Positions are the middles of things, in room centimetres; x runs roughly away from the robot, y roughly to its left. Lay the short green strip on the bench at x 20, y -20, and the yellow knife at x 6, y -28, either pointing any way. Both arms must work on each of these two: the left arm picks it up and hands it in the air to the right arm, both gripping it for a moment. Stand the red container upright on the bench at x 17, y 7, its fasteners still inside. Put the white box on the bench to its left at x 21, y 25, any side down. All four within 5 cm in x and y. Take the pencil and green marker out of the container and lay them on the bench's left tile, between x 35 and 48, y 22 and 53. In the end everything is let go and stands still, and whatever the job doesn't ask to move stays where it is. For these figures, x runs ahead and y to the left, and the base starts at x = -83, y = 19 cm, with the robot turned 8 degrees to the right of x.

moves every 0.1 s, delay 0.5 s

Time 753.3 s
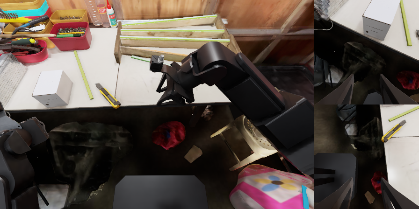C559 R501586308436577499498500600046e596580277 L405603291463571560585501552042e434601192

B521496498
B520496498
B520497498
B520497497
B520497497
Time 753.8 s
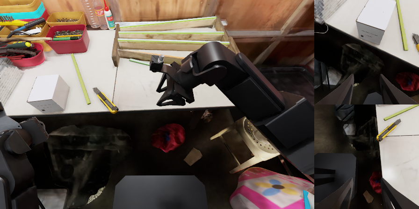C558 R499586308436577499499500600046e594580277 L403602291463571560585501552042e432600192

B520497497
B520497498
B520497498
B520497498
B520497498
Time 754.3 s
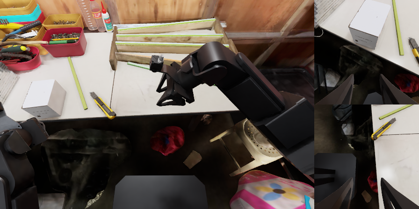C559 R498585307436577500500500600046e592579275 L401602291463571560586501551042e430600192

B520497498
B520497498
B520497497
B520497497
B520497497
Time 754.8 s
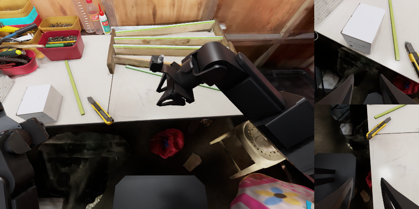C559 R499586309436577499498500600046e594580278 L403603292463571560585501552042e432601193

B520497498
B520497498
B520497498
B520497498
B520497498
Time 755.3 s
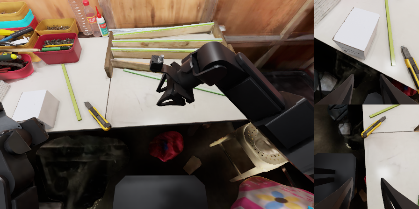C559 R506587307436577499498500600046e601581276 L410604291463571560585501552042e439602191

B520497497
B520497497
B520497498
B520497498
B520497498
